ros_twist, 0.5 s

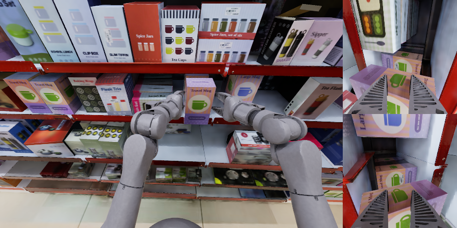R 623 -183 185, 89 29 -36, -38 1 -93, 60. L 630 -26 189, 87 -35 -35, 37 -1 93, 59. Camera 70 27 585, 75 0 -66, 0 -100 0

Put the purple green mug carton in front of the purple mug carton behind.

right_twist: {linear: {x: 0.058, y: -0.008, z: -0.001}, angular: {x: 0.00, y: 0.00, z: 0.01}}
right_gripper: {position: 0.059}
left_twist: {linear: {x: 0.058, y: -0.008, z: -0.001}, angular: {x: 0.00, y: 0.00, z: 0.00}}
left_gripper: {position: 0.060}
